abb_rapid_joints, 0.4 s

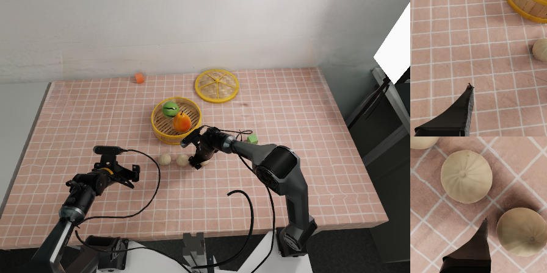R joints 42 115 -78 0 45 0, 323 -18 26, 16 13 -98, 66 -75 0, 73. L joints -7 57 -33 -2 36 2, 249 261 134, 56 -9 -82, -15 -99 0, 99. Camera -126 -10 912, 53 -3 -85, -7 -100 -1
T_ROB_R: MoveAbsJ [41.9,115.0,-77.9,-0.4,45.0,0.3], vmax, fine, tool0;
T_ROB_R: g_MoveTo 72.6;
T_ROB_L: MoveAbsJ [-7.3,56.6,-33.3,-2.3,35.8,2.1], vmax, fine, tool0;
T_ROB_L: g_MoveTo 99.2;

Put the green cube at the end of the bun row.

T_ROB_R: MoveAbsJ [41.4,113.0,-78.3,0.2,47.1,-0.4], vmax, fine, tool0;
T_ROB_R: g_MoveTo 72.8;
T_ROB_L: g_MoveTo 99.6;
